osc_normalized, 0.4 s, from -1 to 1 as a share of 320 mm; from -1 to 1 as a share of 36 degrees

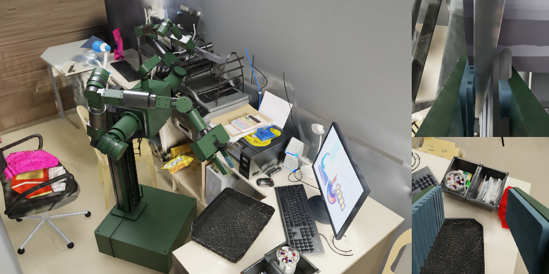R 589 -463 487, 65 -19 -74, -27 -96 1, 43. L 48 523 499, 26 53 -80, 89 -46 -1, 10. Camera 872 -1473 1341, -28 78 -56, 94 34 0

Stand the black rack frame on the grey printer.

[0.000, 0.000, 0.000, 0.000, 0.000, 0.000, -0.03, 0.001, 0.001, -0.004, 0.000, -0.001, 0.001, 1.00]
